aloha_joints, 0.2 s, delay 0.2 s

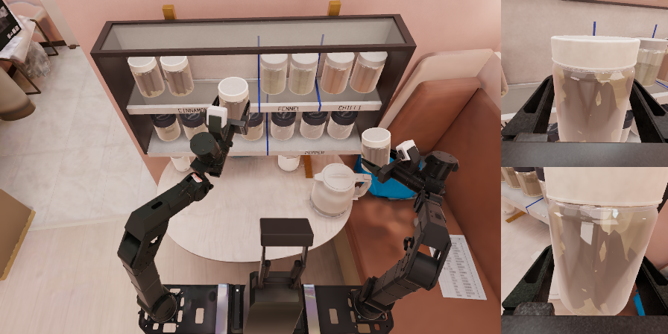R joints -29 82 -51 -13 61 -18, 357 -343 588, 82 53 -23, 54 -84 -1, 79. L joints -37 97 -80 -35 21 4, 419 74 767, 93 -27 24, -28 -96 1, 79. Camera -173 23 1320, 57 1 -82, -1 -100 -3
[-0.646, 1.695, -1.403, -0.613, 0.367, 0.066, 0.79, -0.501, 1.436, -0.882, -0.230, 1.063, -0.317, 0.79]

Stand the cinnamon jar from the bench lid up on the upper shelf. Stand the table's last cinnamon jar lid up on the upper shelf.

[-0.570, 1.857, -1.605, -0.603, 0.290, 0.062, 0.39, -0.346, 1.404, -0.818, -0.363, 1.055, -0.160, 0.38]
